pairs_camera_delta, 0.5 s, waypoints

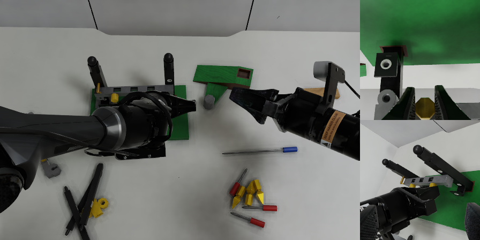R 116 -40 573, -77 -37 52, 55 2 83, 69. L -55 -39 714, -4 -21 98, -100 4 -3, 15. Camera 700, 0 -47 -89

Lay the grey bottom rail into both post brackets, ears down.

R: position x=+0 y=+0 z=+0 rotation rx=+0.2 ry=+0.0 rz=+0.0 grip=+1 | L: position x=+1 y=+4 z=+7 rotation rx=-0.7 ry=+0.7 rz=-0.3 grip=-15
